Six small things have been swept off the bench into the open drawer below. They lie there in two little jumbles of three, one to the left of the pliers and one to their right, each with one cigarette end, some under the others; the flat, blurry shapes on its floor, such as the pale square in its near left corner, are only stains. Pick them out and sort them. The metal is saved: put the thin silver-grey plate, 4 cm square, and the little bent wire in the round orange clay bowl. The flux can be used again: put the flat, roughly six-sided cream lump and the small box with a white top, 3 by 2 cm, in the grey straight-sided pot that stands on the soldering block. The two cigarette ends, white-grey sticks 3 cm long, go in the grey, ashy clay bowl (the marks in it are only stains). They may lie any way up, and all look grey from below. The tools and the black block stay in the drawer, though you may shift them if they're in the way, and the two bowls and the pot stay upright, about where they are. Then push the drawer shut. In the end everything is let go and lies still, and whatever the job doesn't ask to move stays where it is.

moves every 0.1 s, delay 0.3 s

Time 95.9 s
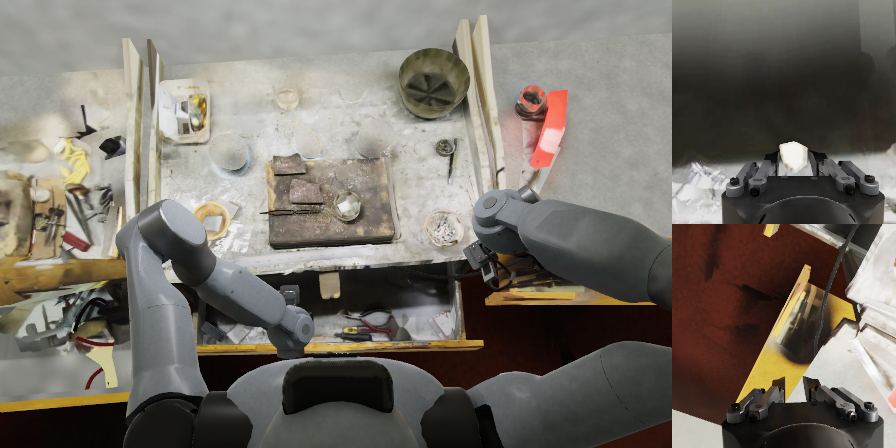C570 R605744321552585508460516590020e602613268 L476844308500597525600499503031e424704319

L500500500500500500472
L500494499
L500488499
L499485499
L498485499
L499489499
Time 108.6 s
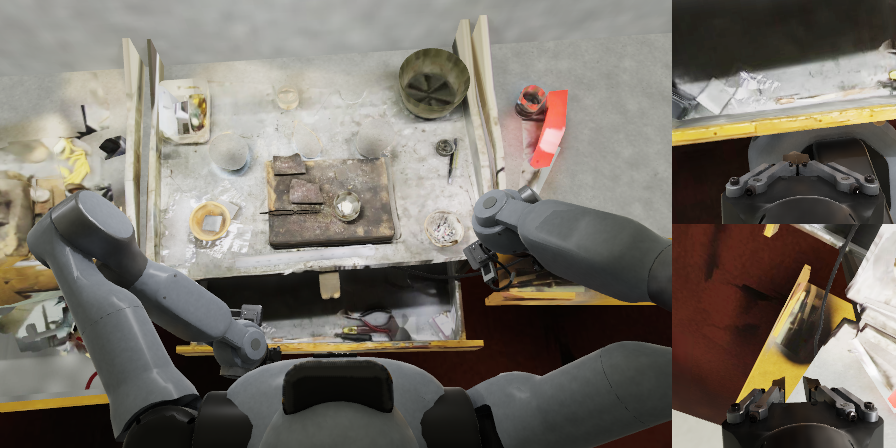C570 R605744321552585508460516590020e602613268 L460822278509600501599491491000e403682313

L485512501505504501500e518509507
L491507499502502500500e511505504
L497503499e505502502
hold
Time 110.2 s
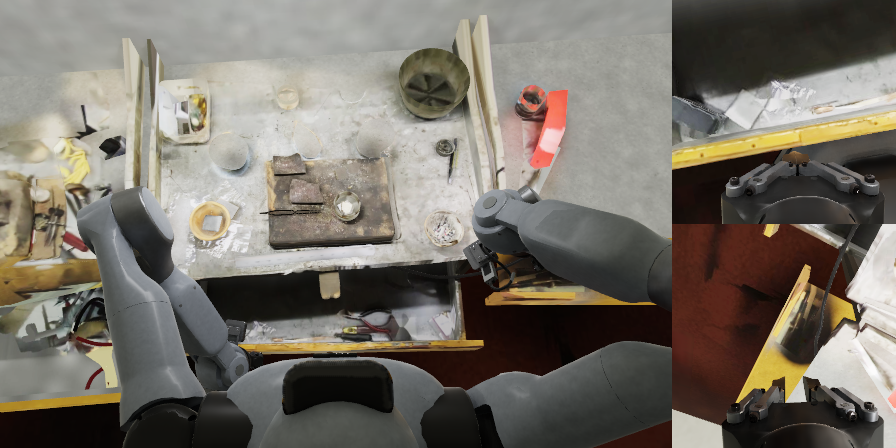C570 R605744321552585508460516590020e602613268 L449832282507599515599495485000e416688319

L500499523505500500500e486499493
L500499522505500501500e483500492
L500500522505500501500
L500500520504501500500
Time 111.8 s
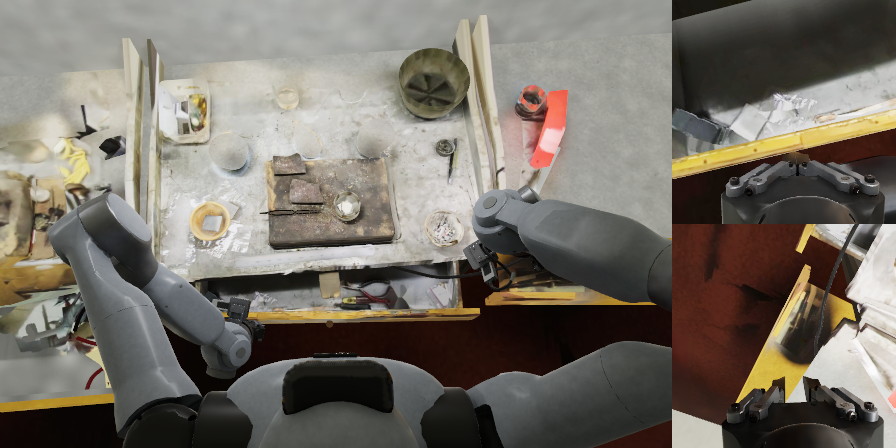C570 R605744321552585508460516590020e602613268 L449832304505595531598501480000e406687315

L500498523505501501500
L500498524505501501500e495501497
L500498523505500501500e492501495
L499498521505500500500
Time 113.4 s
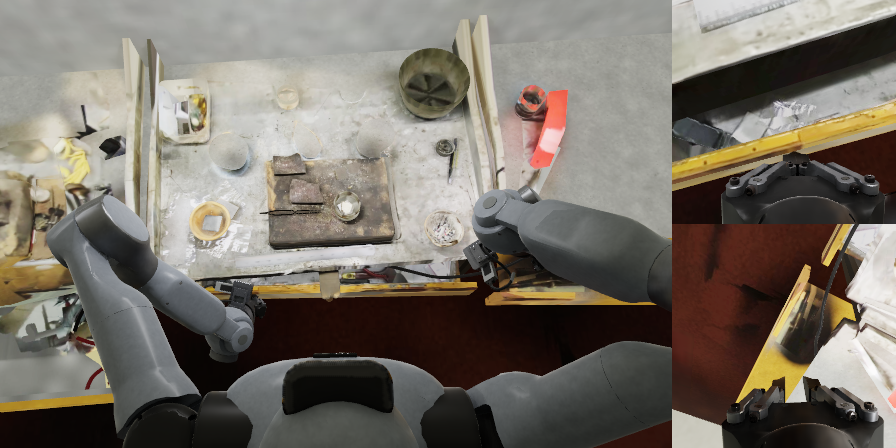C570 R605744321552585508460516590020e602613268 L449832321505590543597506477000e405688314

L499498511
L499498511
L500498511503500500500
L500497512503500500500
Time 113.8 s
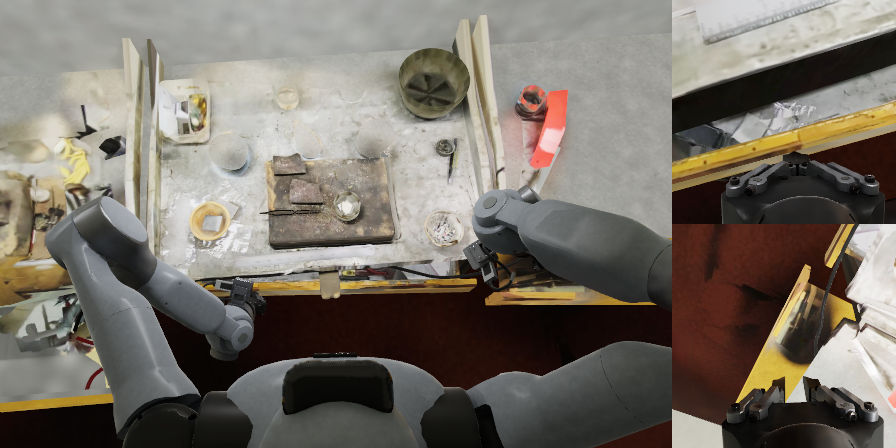C570 R605744321552585508460516590020e602613268 L449832323505589545597506477000e405689314

L500498512
L500498511502500500500
L500497512
L500497510
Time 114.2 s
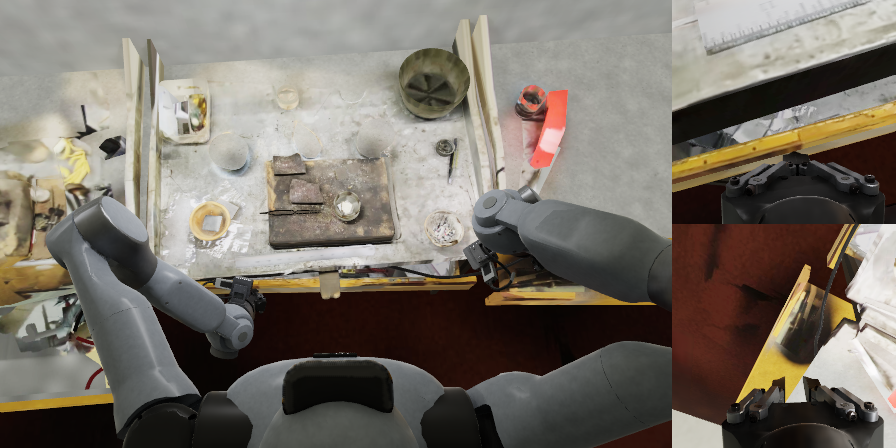C570 R605744321552585508460516590020e602613268 L449832324505589546597506477000e405689314

L500497508
L500497508
L500497508
L500497508
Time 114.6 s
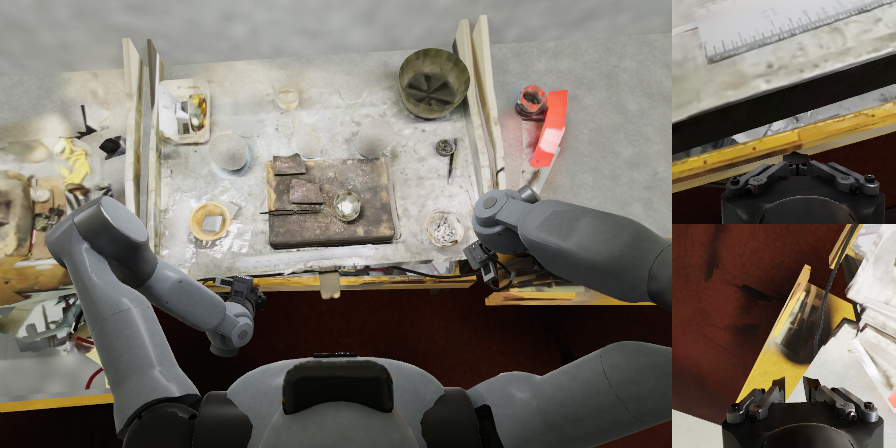C570 R605744321552585508460516590020e602613268 L449832326505589546597507476000e405689314

L500497508
L500497508
L500498507
L500498507
L500497507
L500497507
L500498507
L500498507
L500497507
L500494502502500500540
L501491497502500500540
L499490493502500501540
L498491491501499501524
L500492488500500500511e492500495
L501494486e490502493
L500494483499500500540
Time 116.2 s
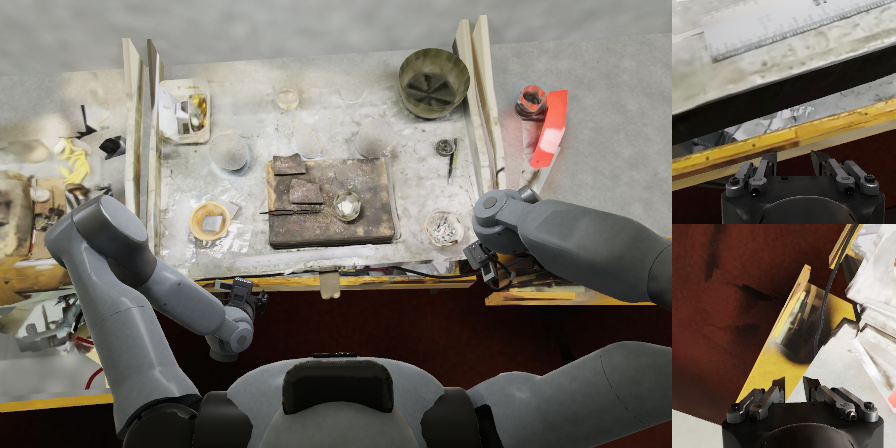C570 R605744321552585508460516590020e602613268 L449829324505588548597507477042e405688314

L501493482499500500540
L501492481498500500529
L500492483499500500511e489500492
L500491484e487501491
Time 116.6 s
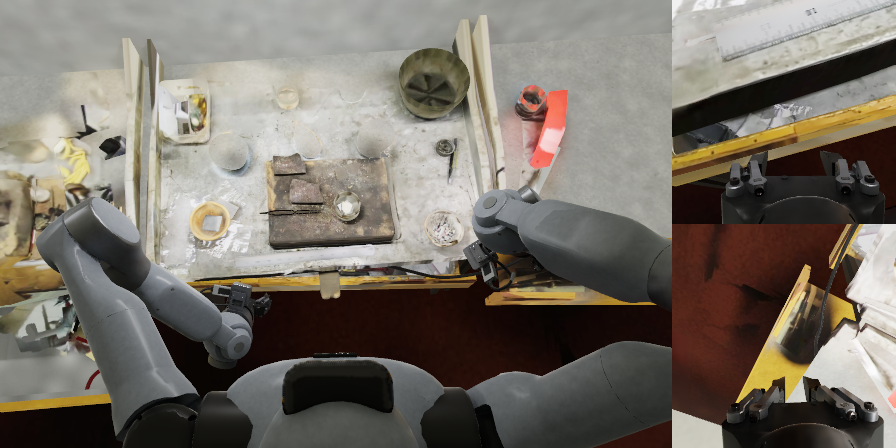C570 R605744321552585508460516590020e602613268 L449826321505587549597507477069e402687312

L500496485
L501500490
L500501494
L500501495
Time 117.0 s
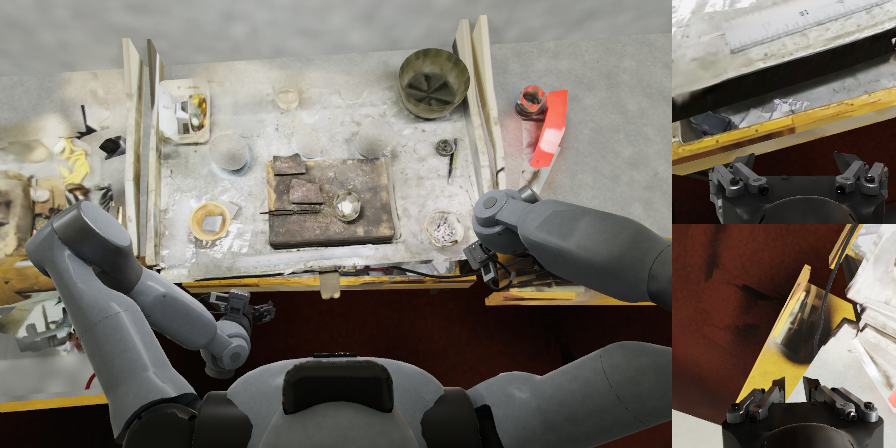C570 R605744321552585508460516590020e602613268 L449822317505587549597507477089e399687310

L500501495
L500501495
L500501495
L500501495
L499501496
L499501497
L499501497
L500501497
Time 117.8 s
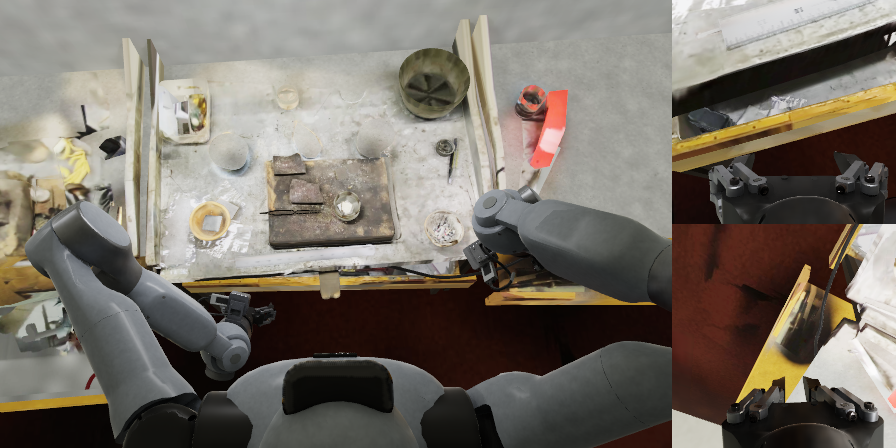C570 R605744321552585508460516590020e602613268 L450822316505587549597507477089e399687310

L500501497
L500501498
L500501498
L500501498
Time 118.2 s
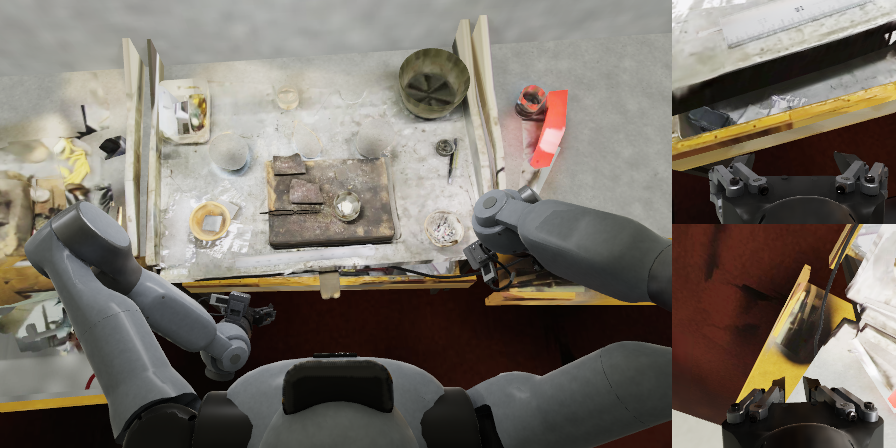C570 R605744321552585508460516590020e602613268 L449822315505587549597507477089e399687310

L500501498
L500501498
hold
hold
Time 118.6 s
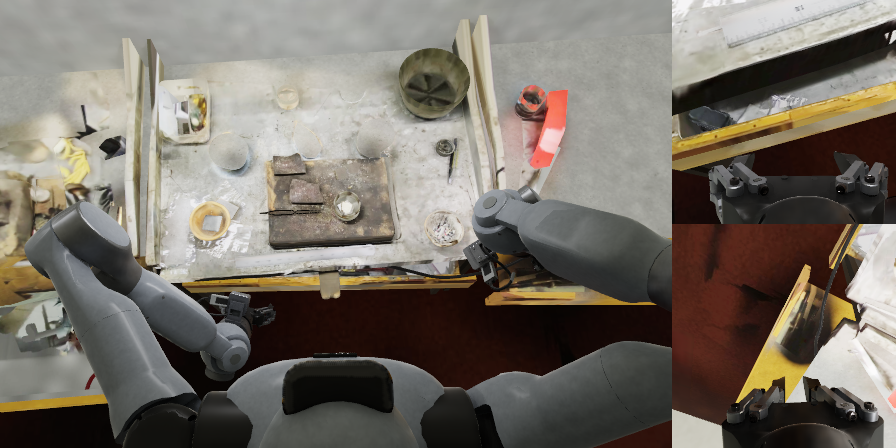C570 R605744321552585508460516590020e602613268 L449822315505587549597507477089e399687310

hold
hold
hold
hold
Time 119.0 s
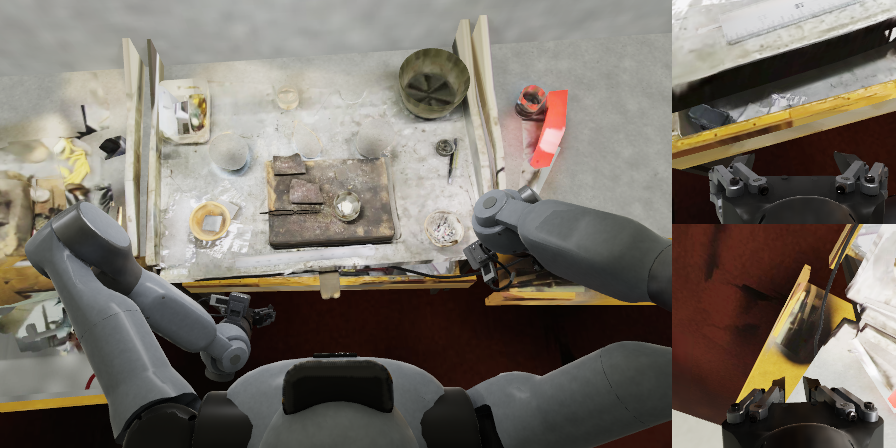C570 R605744321552585508460516590020e602613268 L449822315505587548597507477089e399687310

done
